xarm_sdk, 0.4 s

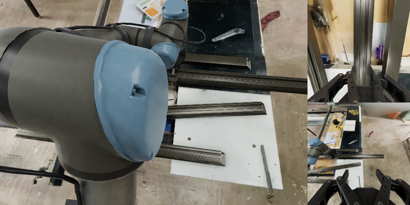R 375 -308 501, 52 0 -85, 1 -100 0, 88. L 576 26 85, 0 0 -100, 100 -2 0, 47. Camera 75 0 809, 45 11 -89, 12 -99 -6
right.set_servo_cartesian([375.1, -308.2, 501.0, -180.0, -31.3, 0.4])
right.set_gripper_position(850)
left.set_servo_cartesian([575.9, 25.7, 85.3, -179.8, -0.1, 88.8])
left.set_gripper_position(460)

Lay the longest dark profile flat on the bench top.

left.set_servo_cartesian([575.3, 26.8, 79.7, -179.7, -0.1, 88.8])
left.set_gripper_position(315)
